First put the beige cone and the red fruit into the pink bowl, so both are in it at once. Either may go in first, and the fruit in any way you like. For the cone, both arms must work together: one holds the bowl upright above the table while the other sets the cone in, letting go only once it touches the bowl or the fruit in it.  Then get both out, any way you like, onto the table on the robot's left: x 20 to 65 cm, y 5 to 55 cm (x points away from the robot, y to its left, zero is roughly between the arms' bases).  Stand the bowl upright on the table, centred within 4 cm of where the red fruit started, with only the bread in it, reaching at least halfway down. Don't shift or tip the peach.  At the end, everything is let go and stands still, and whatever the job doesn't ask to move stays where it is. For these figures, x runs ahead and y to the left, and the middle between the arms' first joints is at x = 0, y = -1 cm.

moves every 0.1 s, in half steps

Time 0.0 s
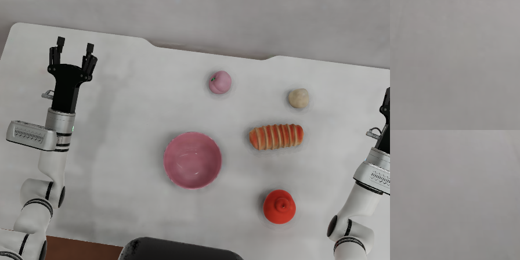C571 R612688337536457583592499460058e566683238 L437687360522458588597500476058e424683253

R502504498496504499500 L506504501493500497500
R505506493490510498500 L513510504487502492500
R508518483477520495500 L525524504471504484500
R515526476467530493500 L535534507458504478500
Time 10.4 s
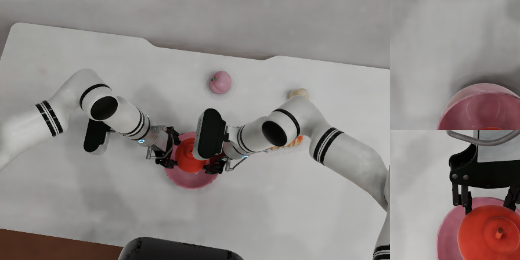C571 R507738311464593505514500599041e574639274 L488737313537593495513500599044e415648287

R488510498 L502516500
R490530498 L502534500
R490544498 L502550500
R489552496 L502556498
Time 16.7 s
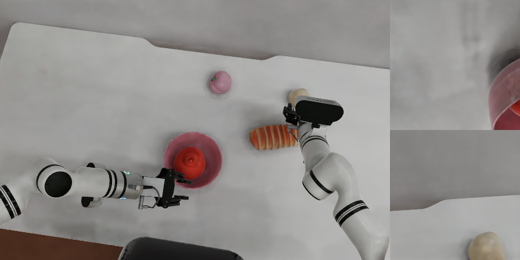C571 R570749348510571570599500486057e583672245 L494743293572569506513477597031e395666257

R503506510 L500504502
R507514519 L502510502
R508522525 L502514502
R507526531 L504520501
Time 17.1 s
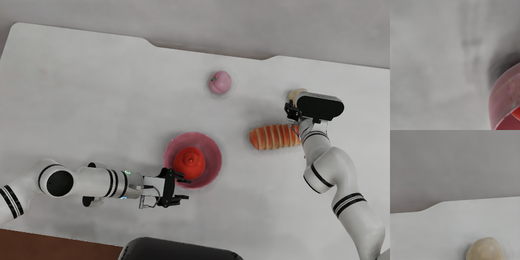C571 R571752352510571570599500486057e581672248 L494745293572569507513477596031e396667256

R505528536500502500500 L506522501
R505526534 L506524501
R500526528 L508524503
R501522522 L508520503
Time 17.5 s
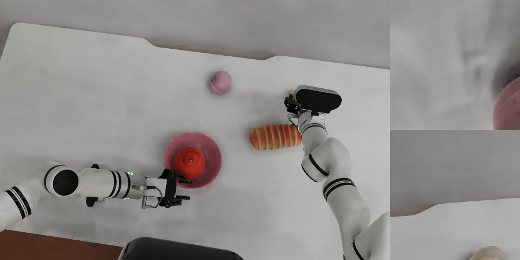C571 R573758359511571570599500485057e571670256 L495751294572569507513477597031e399670256

R499518518 L508516503
R498510512 L505510503
R497506508 L505506503
R499504504500498500460 L504502501500500498469
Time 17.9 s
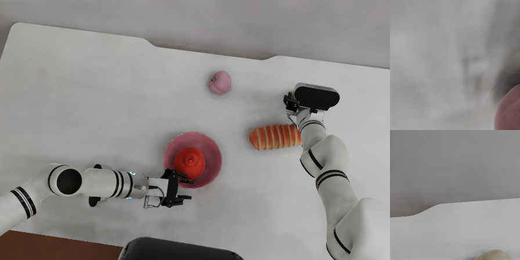C571 R573760361510571570599500486051e564668261 L496753295572569507513477597024e401671256

R498500502500500500460 L502500500500500498469
R500500500500500500460 L500500498500500500482
R500500500500500500460
R500500500500500500460
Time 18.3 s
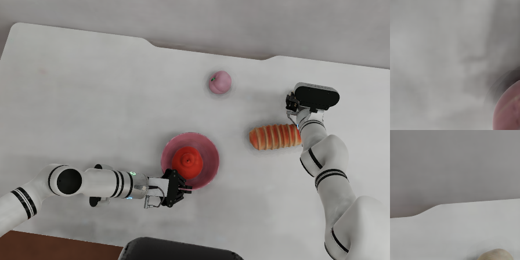C571 R573760361510571570599500485042e564668261 L496753295572569507513477597004e401671256

R500500500500500500460
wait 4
R499492494 L500496500
R498484488498502500490 L500494500
R504462475496506501490 L504484499
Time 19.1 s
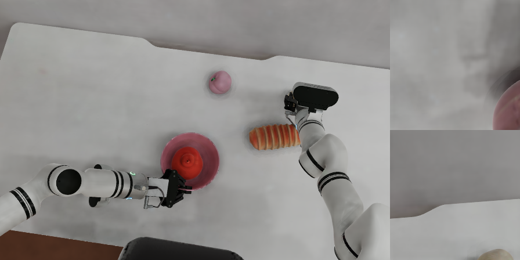C571 R571757360510571569599501484042e570669258 L496752294572569507513478597004e400671256

R505446463493508505490 L506476497
R493430451489512508490 L517462491
R485428438485520510490 L522454485
R458430431478528517490 L537456474
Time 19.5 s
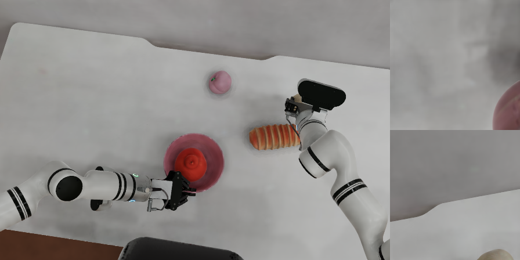C571 R568744349513579561596506472042e581667253 L499745291572569507512479597004e398669257

R443438426473534522490 L544462469
R422440425470536527490 L547474465
R412444422466538527490 L547484465
R405446421464540528490 L534492473
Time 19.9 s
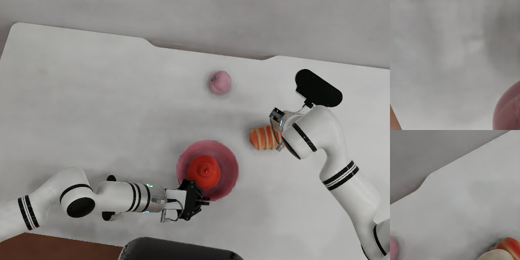C571 R553733332510592537581514443041e576663260 L507741285572569507513477597004e401671257

R403444421464540530490 L523494480
R407450421464540530490e441484537 L511498492
R411456420464540528490e444486529 L505498495
R412474422464540528490
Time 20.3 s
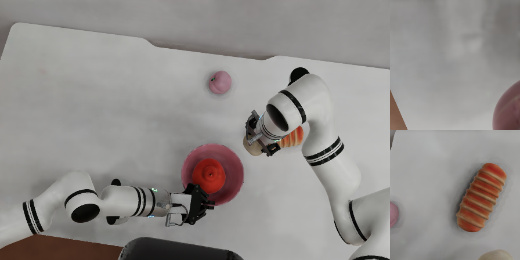C571 R534724316496599511557511418041e566660267 L509740284572569507513477596004e402672256

R419486427466540527490
R437510441471532522490
R451526453476524518490
R472536472485516510490
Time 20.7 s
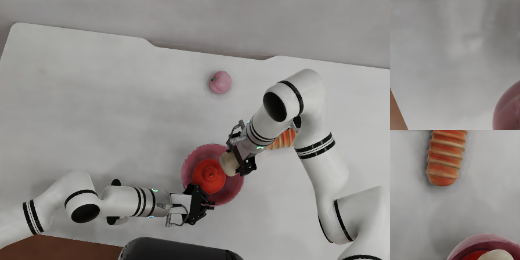C571 R522726306482598494537501407041e561661268 L509740283572569507513477596004e402672256

R486538486493508505490e507510491
R497530494e513504494
R504520497
R506510499
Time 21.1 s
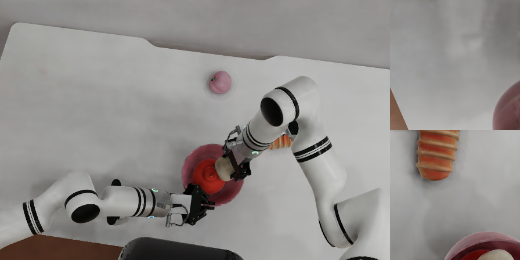C571 R520731304480598493535500406041e561662267 L510740283572569507513477596004e402672256

R504504499
R504502499
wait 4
R502506500
R502512502
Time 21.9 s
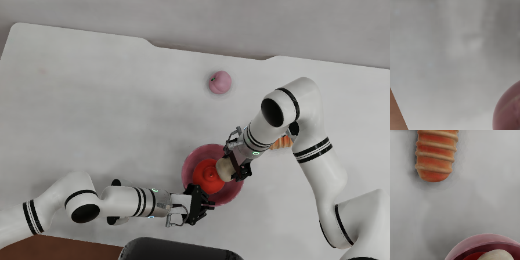C571 R521732304481598493534500406041e561663266 L510740283572569507513477596004e402672256

R500510500
R500510498
R500514498
R500510498
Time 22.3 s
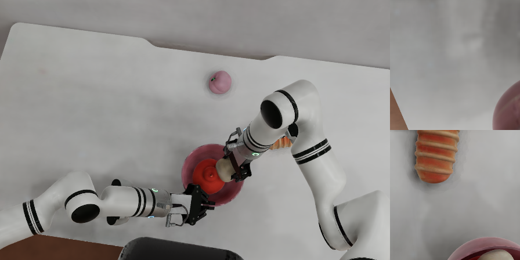C571 R521734304481598493534500406041e562663266 L509740283572569507513477596004e402672256

R500510498e510496501
R500514500e512494502
R502516500
R500514500
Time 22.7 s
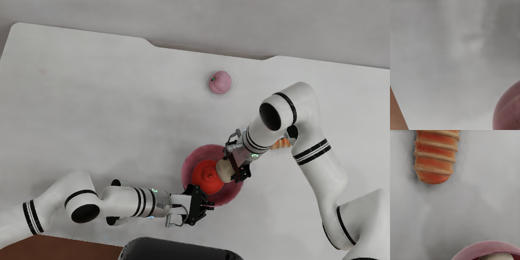C571 R521736305481598493534500406041e563663266 L509740283572569506513478597004e402672256

R500516498
R500500500
R500500500
hold
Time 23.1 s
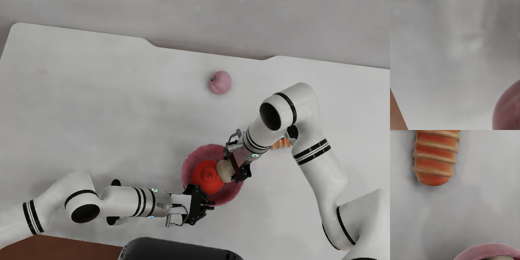C571 R521737305481598493534500406041e563663266 L509740283572569507513477597004e402672256

hold
hold
R498500500500500500516
R498500500500500500516
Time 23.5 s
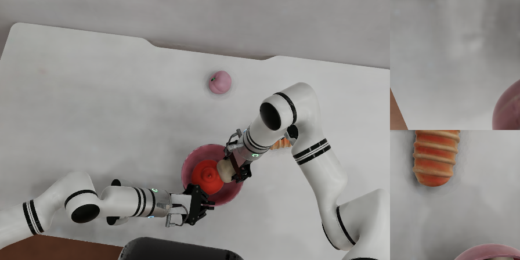C571 R521737305481598493534500406047e563663266 L510740283572569507513477596004e402672256

R498500498500500500513
L498504500
L498504498
L498504498
L498504498
R502494500 L498504498
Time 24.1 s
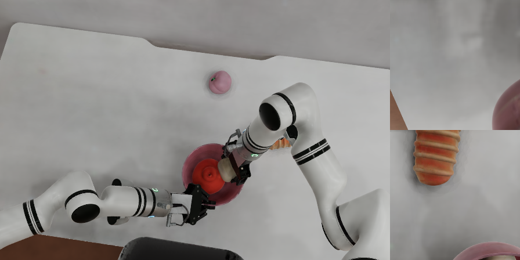C571 R521737305481598493534500406055e563663266 L510740284573568507513477596004e402672256

R502490500 L498504498
R507470503 L496504501
R509452507 L496502501
R514440510
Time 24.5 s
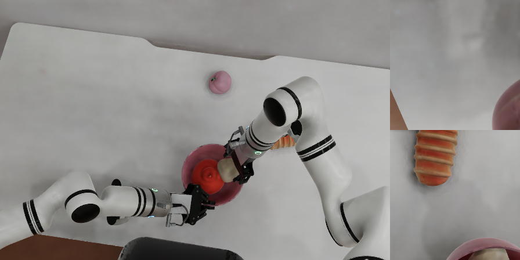C571 R522731305481598492534499406055e564661267 L510740283572569507513477597004e402672256

R514434510
R511448508
R507464507
R505482503
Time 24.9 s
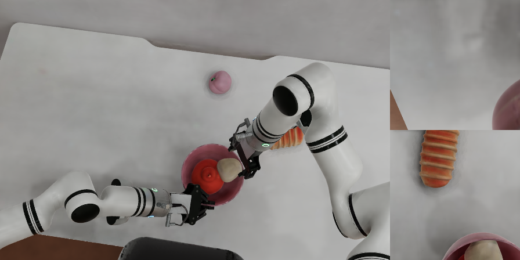C571 R524722306481598492534499406055e565657269 L509740284572569507513477597004e402672256

R503492504
R500496502
R500496502
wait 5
L488500504498502502497
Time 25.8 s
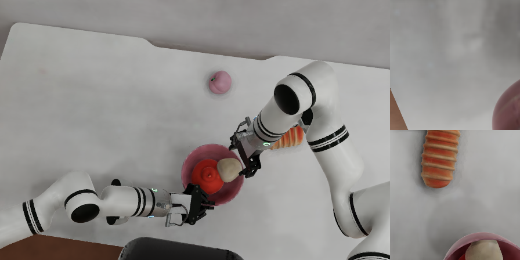C571 R524721306481598493534500406055e565656270 L509740283572569507513477597004e402672256

L477500505
L442500519499506508497
R500500500502498500500 L415502527496510513497
R497500496506490499500 L386502539496512517497
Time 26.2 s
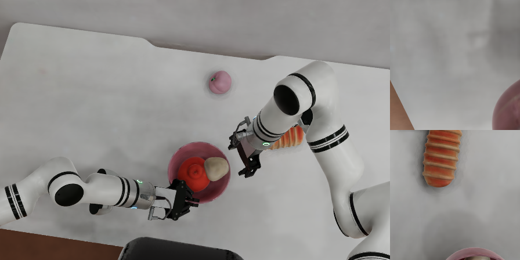C571 R524721306481598494536501407055e566657269 L497739286569572499521481596004e396663261

R499502492508482499500 L373502543496512517497
R500500486512472498493 L365502544495512519497
R498498484516466496493 L367502544495512519497
R497498482519462495492 L371500543497512519497
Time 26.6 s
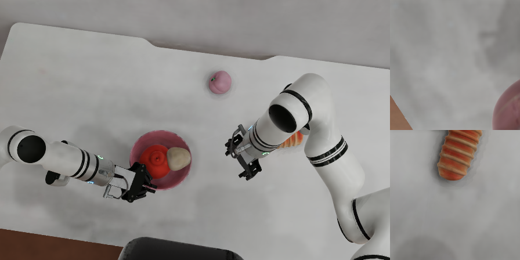C571 R523720303483599500555509417049e568659267 L472739293559580490534486593004e390652265

R497498482519458495495 L371500541495512519497
R497500480519458495494e529504488 L373500541496518525497
R497498482520460497500e530502487 L375500547496520529497
R497498482520458497494 L382498550499528535497
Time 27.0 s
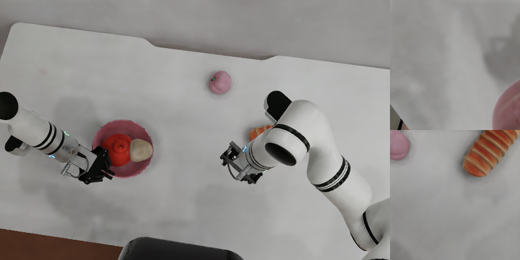C571 R522720300485598508575517436043e572660265 L449739300545587482547494588004e391646271

R495498482520460497500 L382500552500532542497
R493498483520460497494 L389498557503536546497
R495496482520458497500 L395500558505538546497
R496496484519462495500 L401500557509538545497
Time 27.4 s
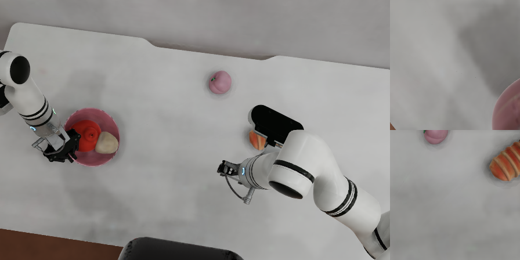C571 R520718296483597518592522468036e577661262 L422740312505597477569514571004e402640284

R496498486518466495500 L401500555511538545497
R496498488514472498500 L414500547514536542497
R499500492510482499500 L427502541518534542497
R501500496504492499500 L451502527518532540497
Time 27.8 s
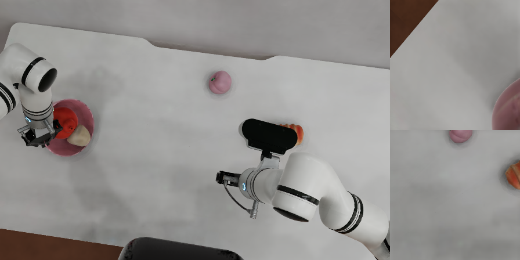C571 R520718294481595524596523486036e580662260 L405740321470595490577530556004e407638287

L465500521520528540497
L480500513522526537497
L487500508522526537497
L492498503519520536497e526544498
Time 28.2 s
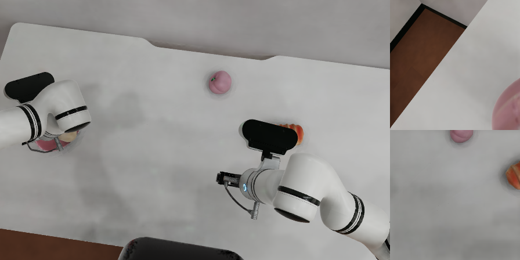C571 R520718294481595524597523487036e580662259 L400740324445582512575543550004e411640288

L496496503521514531497e529558494
L497500492520506529497
L497502490519502532497
L499502496519502532497
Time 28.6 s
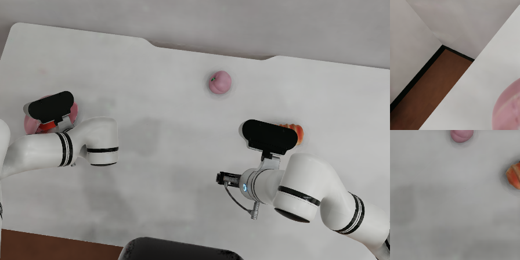C571 R520718294481595524597523487036e580662259 L398739324430568524568550554004e418649288

L502502500520502529497e552580470
L500504498520500529497e552586458
L492510485520498529497
L486508490518500526497
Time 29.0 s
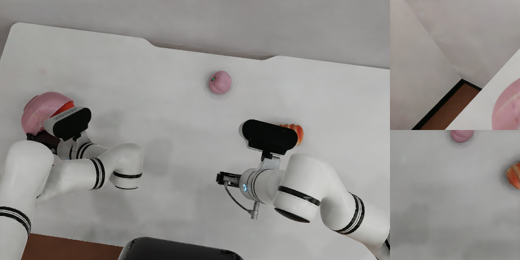C571 R520718294481595524597523487036e580662259 L397739325418545535556554563004e431665281

L482506501513500522497
L469500509510500515497
L462498514508500511497e498528472
L450494517505498509497e486524474
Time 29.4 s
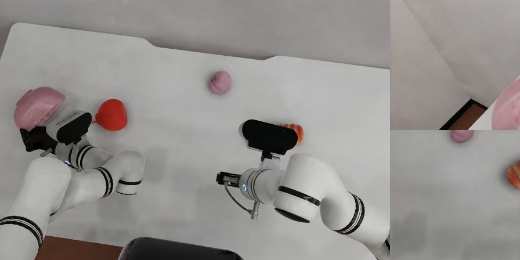C571 R520718294481595524597523487036e580662259 L392739328414533539551554567004e435671276

L445496510503498508497
L451496511503498506497
L456492515503498506497
L469494511
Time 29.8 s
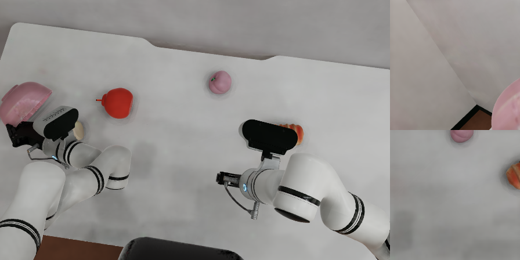C571 R520718294481595524597523487036e580662259 L384738331413530538549554568004e434672274

L479496505503500504497
L486496500e498510488
L493498497e499508490
L495502495
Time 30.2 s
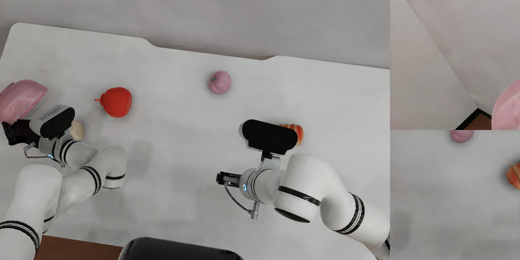C571 R520718294481595524597523487036e580662259 L382738331413529539549554569004e433673273

L497500496
L496498499
L498498498
L496498499
L496498499
L498498498
L498498498
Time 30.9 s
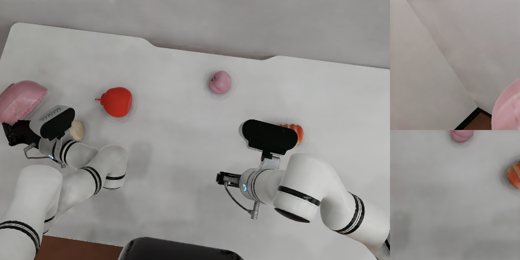C571 R520718294481595524597523487036e580662259 L382738331413529539549554569004e433673273

L496498499
L496498499
L496498499
L496496499
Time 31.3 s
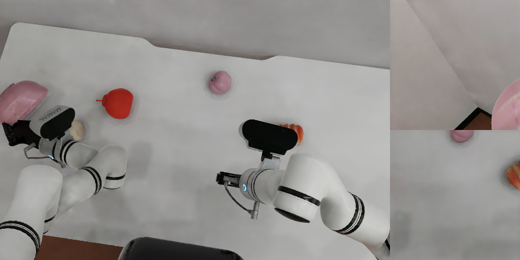C571 R520718294481595524597523487036e580662259 L382738331413529539549554569004e433673273

L496498499
L496498499
L496498499
hold
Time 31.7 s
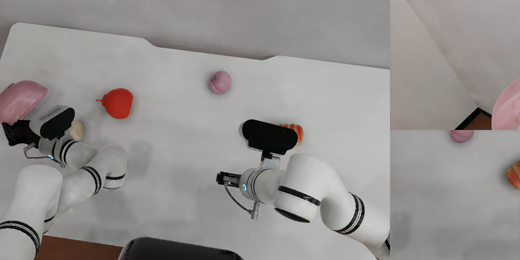C571 R520718294481595524597523487036e580662259 L382738331413529539548554569004e432672273

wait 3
L500490498498500498497
L500482498495500497497
L493458497490500489497
L491440495487498482497
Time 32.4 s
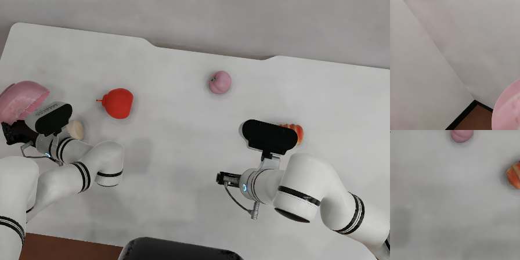C571 R520718294481595524597523487036e580662259 L383733330415537537552555565004e422667276

L486416498487498478497
L490410498484498474497
L511422490481492468497e433426512
L530436483479486467497e464438513
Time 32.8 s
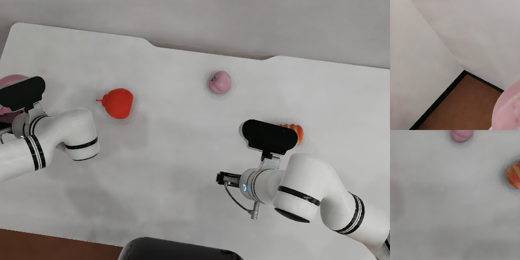C571 R520718294481595524597523487036e580662259 L384719327423558526560553559004e406653280

L567466472478478459497
L589482463477470455497
L607498458477468451497
L612504453478466449497
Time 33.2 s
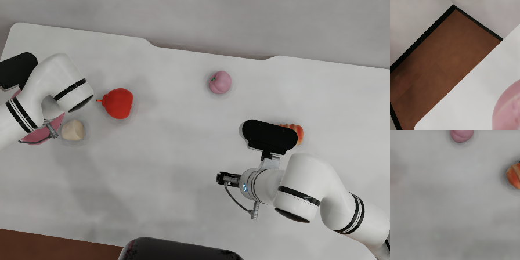C571 R520718294481595524597523487036e580662259 L402717318445583499563543565004e408646284

L618508450482466444497
L616508449484466444497e492486501
L615510447488464445497e476494489
L614510449492464445497
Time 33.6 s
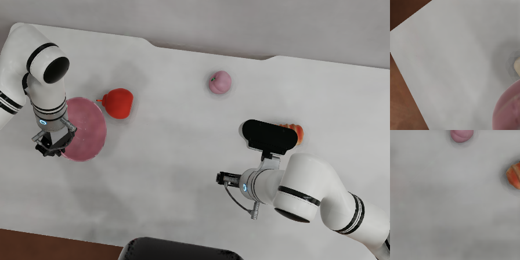C571 R520718294481595524597523487036e580662259 L427719308485597480559525577004e406646283

L617512446496466442497
L621514442497466442497
L625516441501468441497
L627518441504466443497e461574401
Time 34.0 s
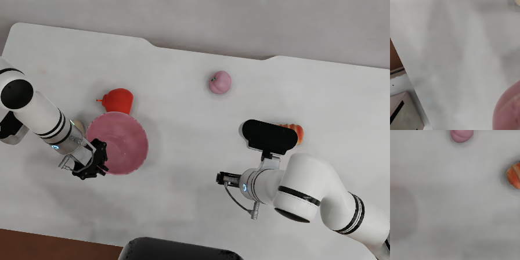C571 R520718294481595524597523487036e580662259 L452721297530594483544503590004e399658270

L623518443507470448497e476574394
L620516448507474452497
L615512457506478461497
L609510460506482469497
